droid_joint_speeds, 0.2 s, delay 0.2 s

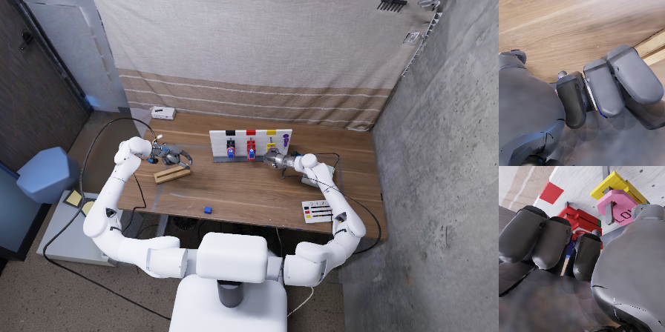R joints -12 -48 -46 -93 -138 25 -39, 675 -132 187, 86 8 -50, 10 -100 0, 50, tips -27 -134 239, -24 -190 238, -4 -138 138, 19 -142 130, 32 -145 124. L joints 27 73 22 -96 -17 13 -63, 511 284 266, -44 -59 -68, 81 8 -58, 52, tips -54 137 231, -52 197 232, -18 138 131, 4 142 127, 23 144 123. Camera -184 -41 1394, 54 2 -84, 7 -100 2

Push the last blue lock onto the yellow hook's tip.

[-0.11, -0.04, 0.05, -0.40, 0.18, 0.30, 0.28, 0.44, 0.000, 0.000, 0.000, 0.000, 0.000, 0.000, 0.000, 0.000, 0.000, 0.000, 0.000, 0.000, 0.000, 0.000, 0.000, 0.00, 0.00, 0.00, 0.00, 0.00, 0.00, 0.00, 0.42, 0.000, 0.000, 0.000, 0.000, 0.000, 0.000, 0.000, 0.000, 0.000, 0.000, 0.000, 0.000, 0.000, 0.000, 0.000]
